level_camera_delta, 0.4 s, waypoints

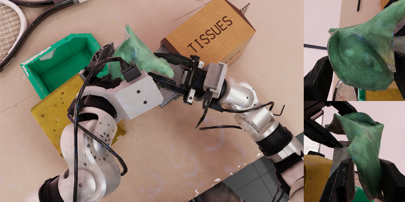R 6 614 221, -90 -38 23, 30 -14 94, 30. L -47 570 208, 25 49 84, 43 72 -55, 63. Camera 840, 0 97 25, 100 0 0

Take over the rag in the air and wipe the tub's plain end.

R500500501500501500470 L501501500500500500448
